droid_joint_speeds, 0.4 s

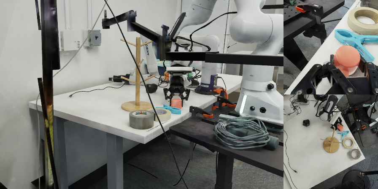R joints -29 39 17 -124 22 117 20, 365 42 20, -51 60 -61, 76 65 0, 53. Camera -438 1035 391, 71 -66 -25, -68 -73 1

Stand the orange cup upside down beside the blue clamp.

[0.00, 0.00, 0.00, 0.00, 0.00, 0.00, 0.00, 0.85]
